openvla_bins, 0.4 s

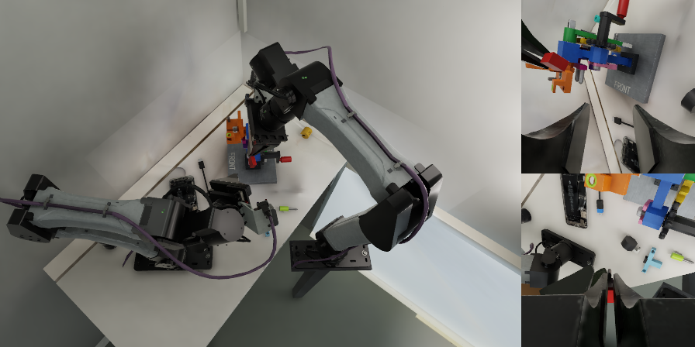R -20 -55 713, -47 25 85, 87 -2 49, 6. L -54 30 733, 53 -48 70, 20 87 44, 45. Camera 837, 1 -47 -88

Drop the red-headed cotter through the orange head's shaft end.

128 129 128 126 127 127 0 137 134 123 162 98 163 134
